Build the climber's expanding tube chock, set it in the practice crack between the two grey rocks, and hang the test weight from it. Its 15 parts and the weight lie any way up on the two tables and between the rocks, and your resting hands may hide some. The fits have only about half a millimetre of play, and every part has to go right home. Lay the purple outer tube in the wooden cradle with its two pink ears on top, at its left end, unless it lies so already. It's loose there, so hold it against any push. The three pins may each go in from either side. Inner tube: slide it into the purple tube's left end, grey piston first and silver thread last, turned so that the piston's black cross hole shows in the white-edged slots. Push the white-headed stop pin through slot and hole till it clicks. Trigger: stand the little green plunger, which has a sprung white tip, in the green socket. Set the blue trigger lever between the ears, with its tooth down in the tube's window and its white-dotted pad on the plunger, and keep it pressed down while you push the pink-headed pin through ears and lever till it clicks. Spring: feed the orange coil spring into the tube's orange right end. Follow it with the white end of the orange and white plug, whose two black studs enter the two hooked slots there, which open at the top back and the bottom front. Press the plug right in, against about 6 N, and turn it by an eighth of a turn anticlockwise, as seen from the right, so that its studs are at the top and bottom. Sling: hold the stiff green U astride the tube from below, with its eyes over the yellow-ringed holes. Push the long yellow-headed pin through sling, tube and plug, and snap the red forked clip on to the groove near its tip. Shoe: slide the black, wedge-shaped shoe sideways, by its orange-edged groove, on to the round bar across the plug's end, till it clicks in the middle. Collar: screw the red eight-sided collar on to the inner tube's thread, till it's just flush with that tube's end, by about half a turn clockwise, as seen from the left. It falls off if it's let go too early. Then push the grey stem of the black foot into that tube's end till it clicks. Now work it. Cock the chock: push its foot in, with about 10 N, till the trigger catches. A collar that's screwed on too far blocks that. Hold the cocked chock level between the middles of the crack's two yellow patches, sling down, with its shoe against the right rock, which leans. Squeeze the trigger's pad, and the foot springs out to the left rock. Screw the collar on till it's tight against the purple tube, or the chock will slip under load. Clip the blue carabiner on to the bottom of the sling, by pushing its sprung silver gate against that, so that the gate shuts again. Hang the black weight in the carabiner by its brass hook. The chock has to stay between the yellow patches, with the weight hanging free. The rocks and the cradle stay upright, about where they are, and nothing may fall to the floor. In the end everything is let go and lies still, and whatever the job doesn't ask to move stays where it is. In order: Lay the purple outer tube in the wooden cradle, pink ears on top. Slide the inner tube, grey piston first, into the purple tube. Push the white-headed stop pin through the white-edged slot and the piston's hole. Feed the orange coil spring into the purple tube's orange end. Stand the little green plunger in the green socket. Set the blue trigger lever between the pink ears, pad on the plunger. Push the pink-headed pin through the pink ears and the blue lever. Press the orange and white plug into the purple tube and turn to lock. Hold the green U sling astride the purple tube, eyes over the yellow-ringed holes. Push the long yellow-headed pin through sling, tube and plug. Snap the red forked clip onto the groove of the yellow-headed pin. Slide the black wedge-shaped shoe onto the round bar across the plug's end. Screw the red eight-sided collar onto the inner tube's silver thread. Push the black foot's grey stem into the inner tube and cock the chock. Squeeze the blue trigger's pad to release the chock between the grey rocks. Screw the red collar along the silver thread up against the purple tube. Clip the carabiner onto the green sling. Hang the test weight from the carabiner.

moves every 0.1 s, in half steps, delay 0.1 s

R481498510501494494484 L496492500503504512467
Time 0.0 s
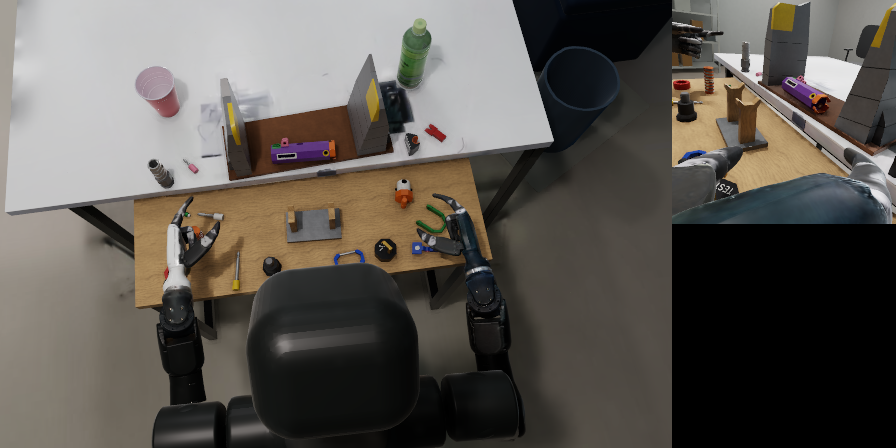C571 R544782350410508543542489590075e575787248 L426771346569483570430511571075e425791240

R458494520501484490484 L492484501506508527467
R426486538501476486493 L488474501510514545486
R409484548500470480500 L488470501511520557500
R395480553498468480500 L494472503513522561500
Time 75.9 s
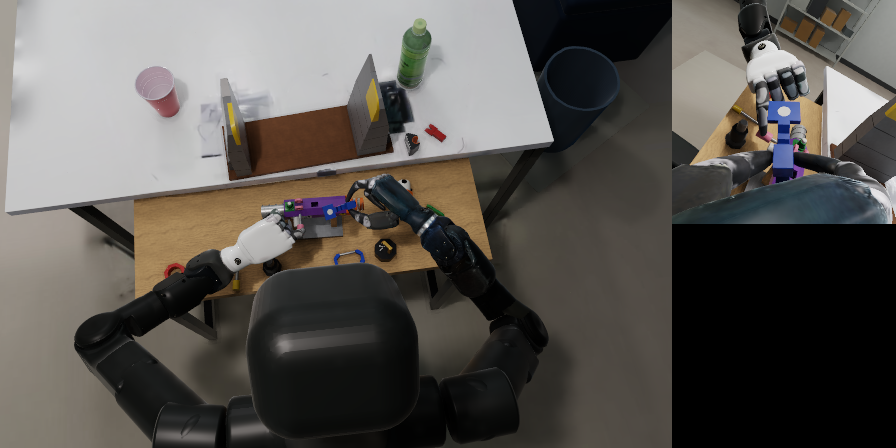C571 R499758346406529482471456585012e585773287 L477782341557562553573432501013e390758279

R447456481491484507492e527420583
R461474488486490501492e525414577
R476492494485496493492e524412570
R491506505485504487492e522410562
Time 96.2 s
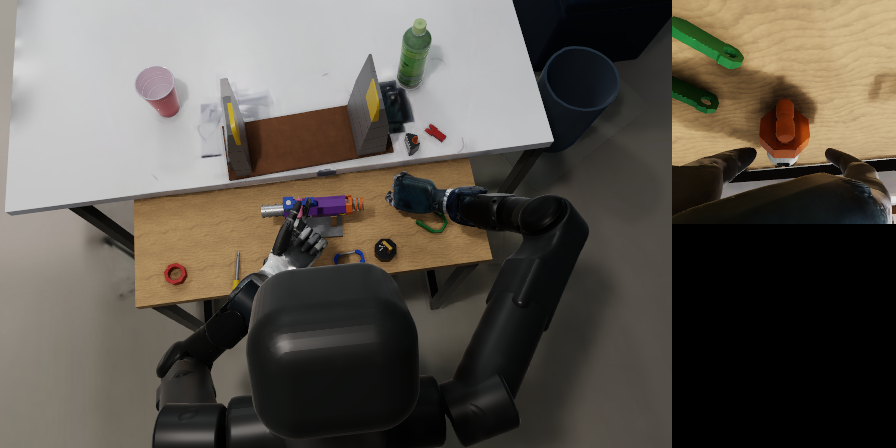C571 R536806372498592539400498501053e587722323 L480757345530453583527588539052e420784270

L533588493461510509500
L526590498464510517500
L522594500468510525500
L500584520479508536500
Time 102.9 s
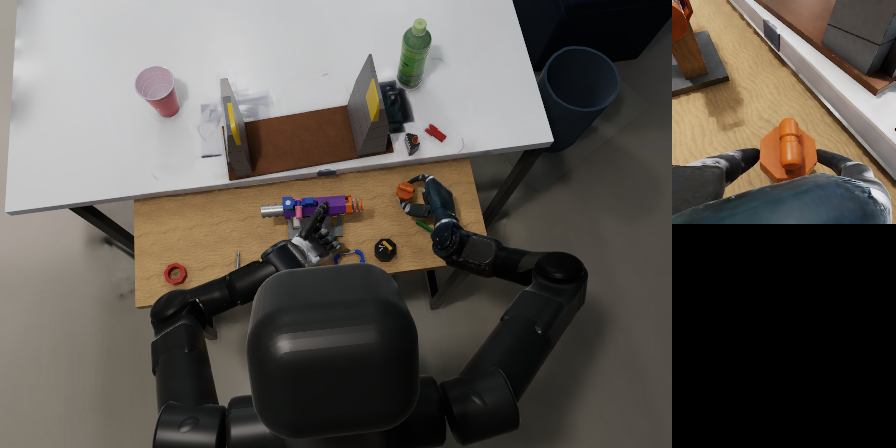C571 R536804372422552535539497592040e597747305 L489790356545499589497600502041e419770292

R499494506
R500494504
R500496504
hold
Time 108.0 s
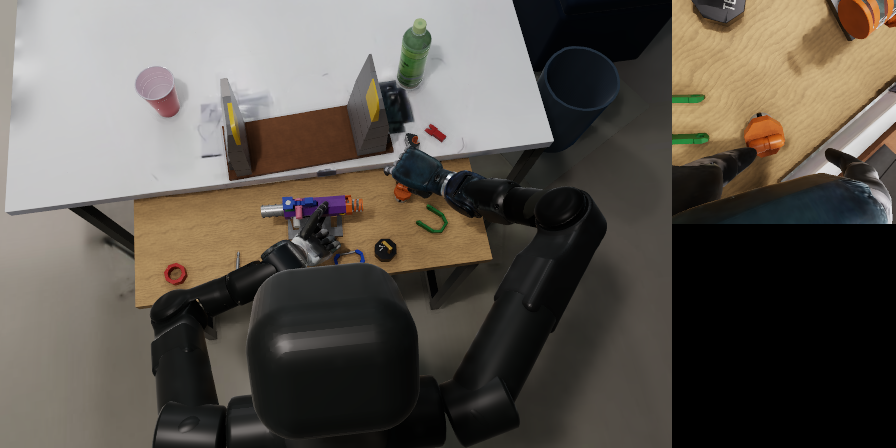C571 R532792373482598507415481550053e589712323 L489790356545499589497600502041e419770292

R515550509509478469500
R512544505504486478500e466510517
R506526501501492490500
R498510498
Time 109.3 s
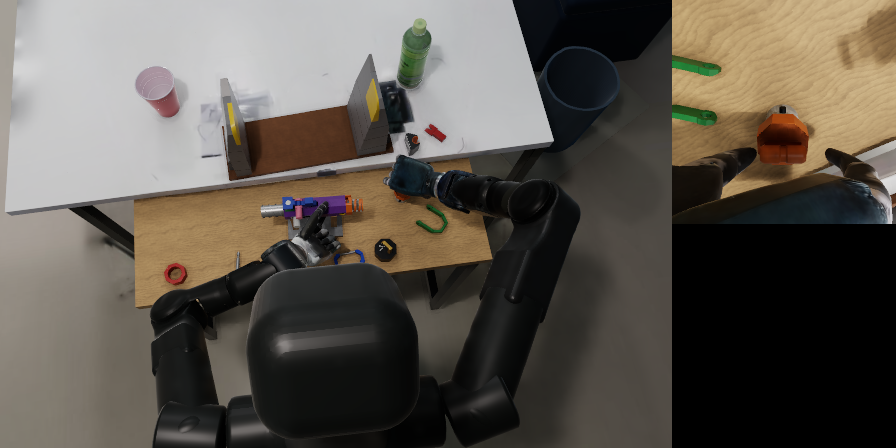C571 R535803374501599510407497536053e581714327 L489790356545499589497600502041e419770292

R500518498
R500518498
R500520496
R501522494
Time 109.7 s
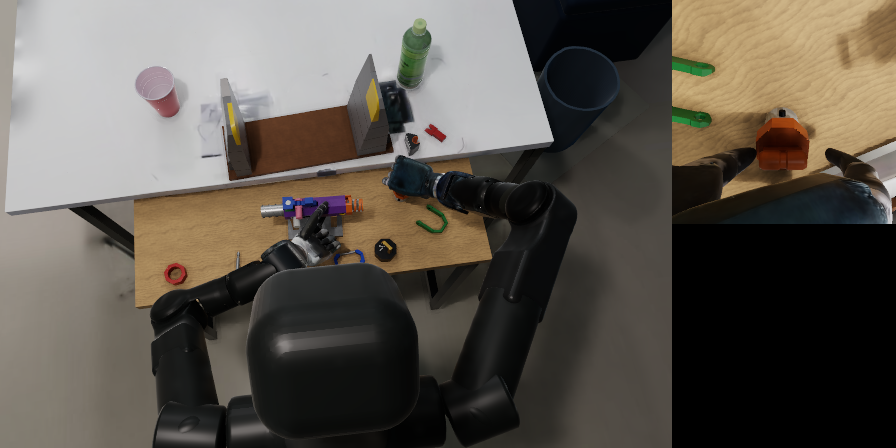C571 R534804375500599511407496536053e580716327 L489790356545499589497600502041e419770292

R501522490
R501520488
R503520486
R503520486
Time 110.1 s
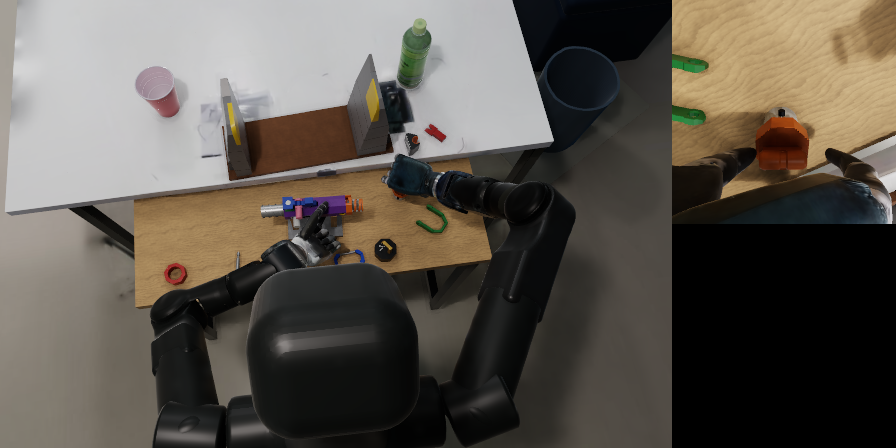C571 R534804376499599512407494535053e580717327 L489790356545499589497600502041e419770292

R503520486
R503520486
R503520486
R503520486
R503520486
R503520486
R503520486
R503520486
R503520486
R503520486496498496460
R503520486496498496460
R501518486496500498466
R505516486496500498473
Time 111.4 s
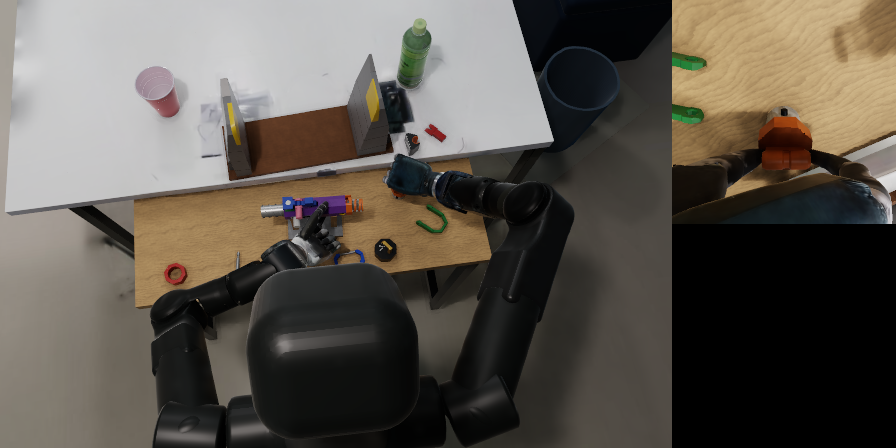C571 R534805376499599513407495535031e580717327 L489790356545499589497600502041e419770292

R505516486496500498473
R505516486496500498473
R505516486
R505516486
R505516486
R505516486
R505516486
R505516486
R505516486
R505516486
R505516486
R505516486
R505516486
R505516486
R505516486
R507490489
R511464491494502497490
R508456501487522509490
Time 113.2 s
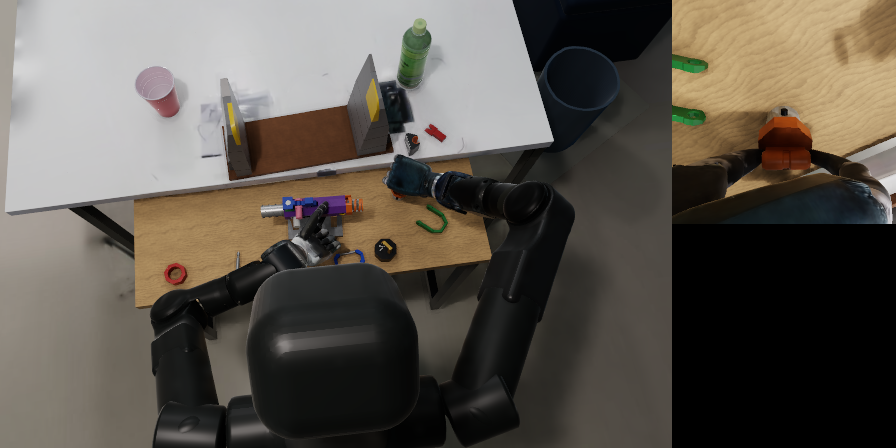C571 R534804375500599511406496535031e580716327 L489790356545499589497600502041e419770292

R504452520486542523490
R502468520483550529490
R507488513477552528490
R512502501471552528490
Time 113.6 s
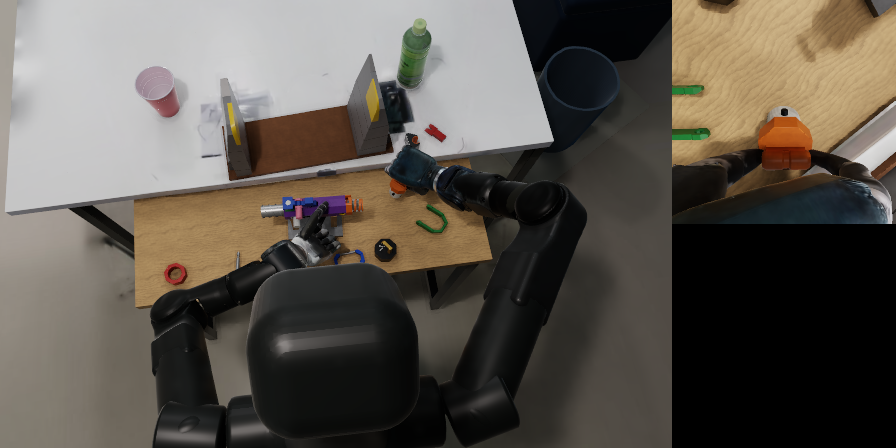C571 R533798376486599499421489560031e584714326 L489790356545499589497600502041e419770292

R512504497469552527490
R513506493469550527490
R511506491467548527490
R509506485465546529490
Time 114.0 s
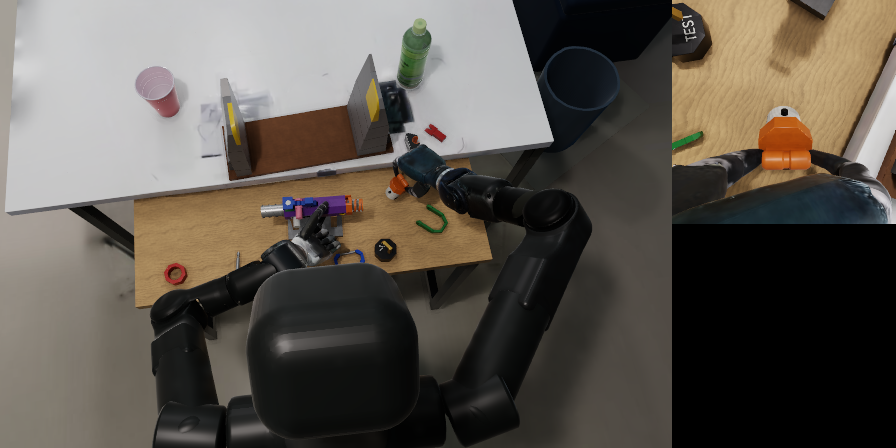C571 R534799376464592487449493586031e587718323 L489790356545499589497600502041e419770292

R508506483463544529490
R506504478463542529490
R504502478461540531490
R500498476461538533490
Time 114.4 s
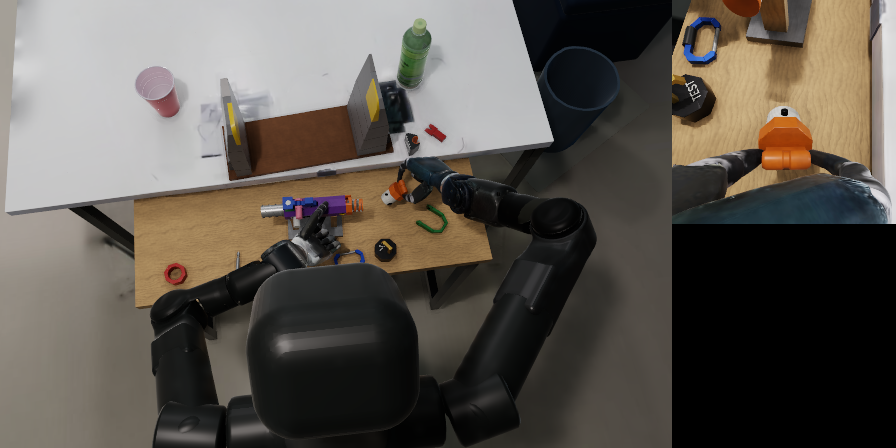C571 R533800372440577478478510597031e591721321 L489790356545499589497600502041e419770292

R500496476461536531490
R496490474459534532490e517502488
R492486473459532534490e517500488
R488476477463528535490
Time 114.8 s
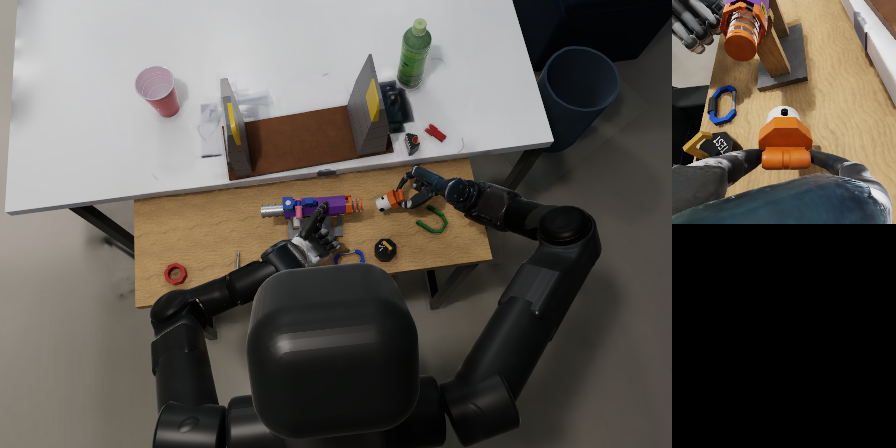C571 R531799366418553477497537593031e594723318 L489790356545499589497600502041e419770292

R488470477463526537490
R488466479463524537490
R490464481465524535490
R481472488476518526490
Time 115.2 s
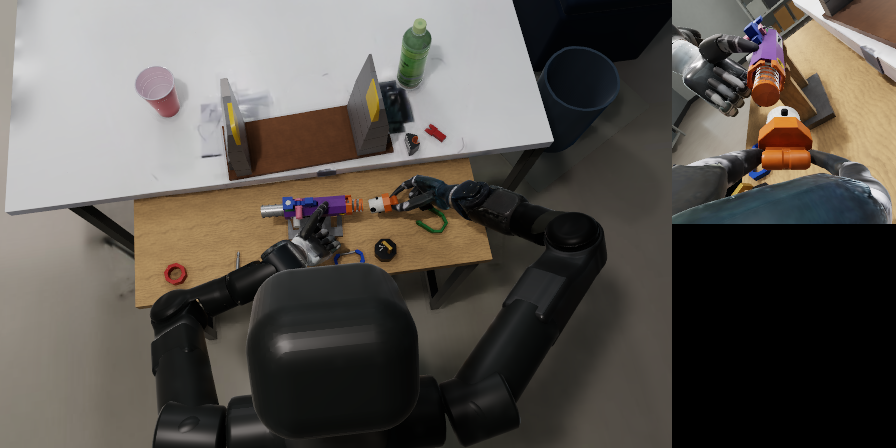C571 R527793362404523482500560580031e597725316 L489790356545499589497600502041e419770292

R475480492484510517490
R482488496493504507490e493492507
R492492499e495490506
R497490506
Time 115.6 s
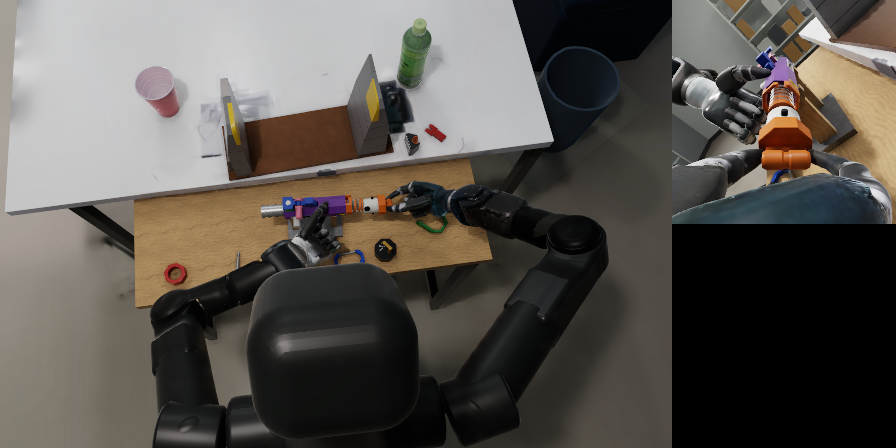C571 R524791359402512487498569573031e597725315 L489790356545499589497600502041e419770292

R497488508
R497490506
R497490506
R499492506
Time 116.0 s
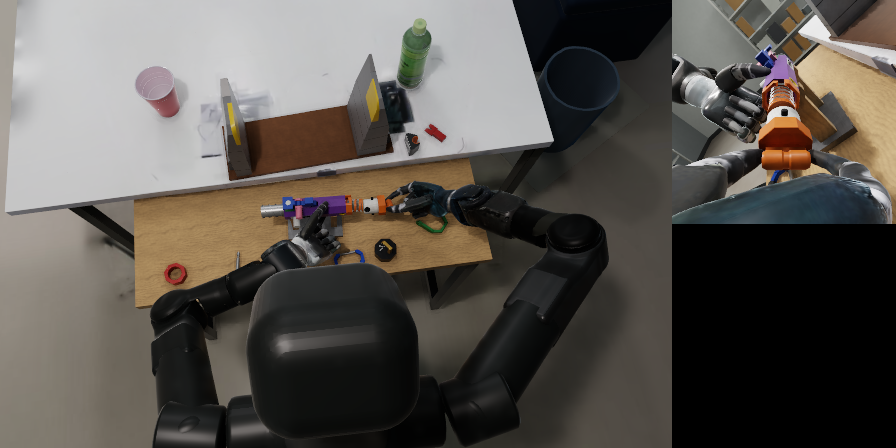C571 R523790359402512486498568573031e597725315 L489790356545499589497600502041e419770292

R502494504
hold
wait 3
R490498499
R482498498
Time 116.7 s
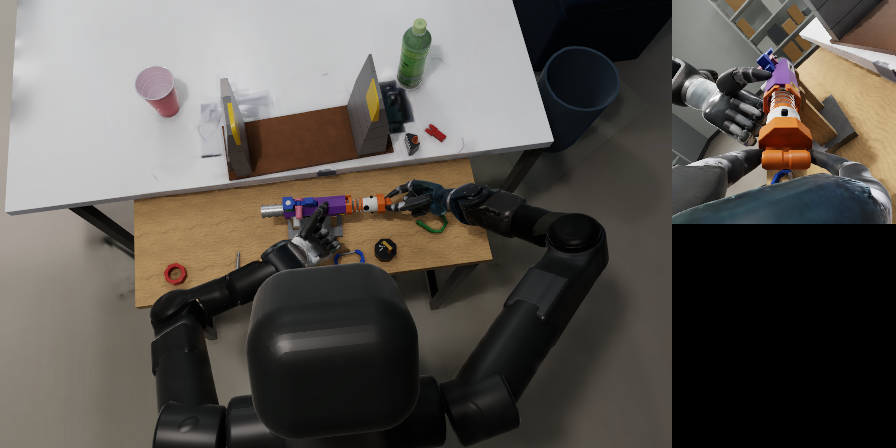C571 R523790360402512487498568573031e597724315 L489790356545499589497600502041e419770292

R480498498
R482500496
R482498496498500500490
R482498496e487490513
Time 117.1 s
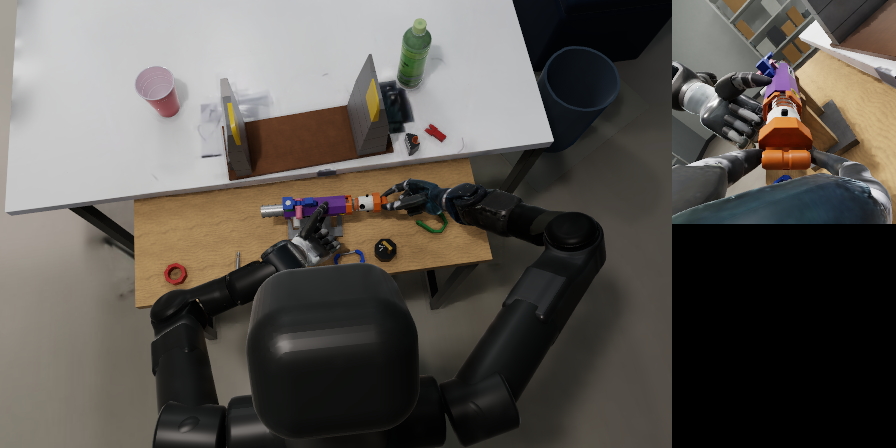C571 R520789360401512488499568574031e596724316 L489790356545499589497600502041e419770292

R482498498e485488515
R484498499
R488498499
R494500497
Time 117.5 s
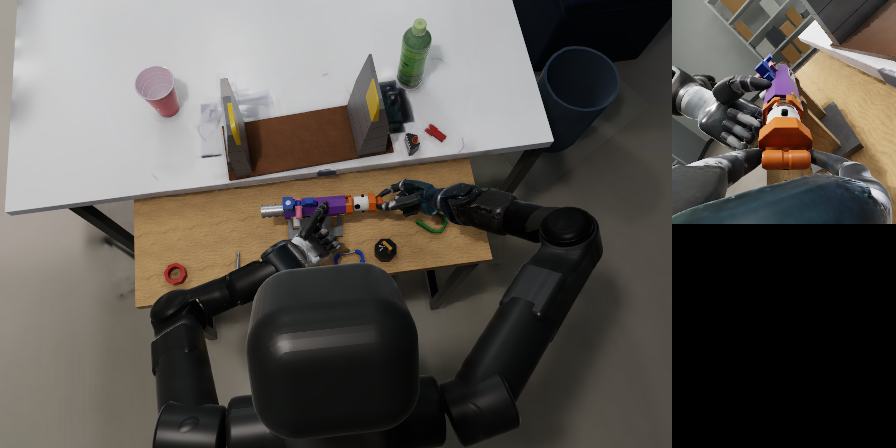C571 R518789360401512488499568573031e594723318 L489790356545499589497600502041e419770292

hold
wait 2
R500504498498500500490
R500506498496500500490
R496504498
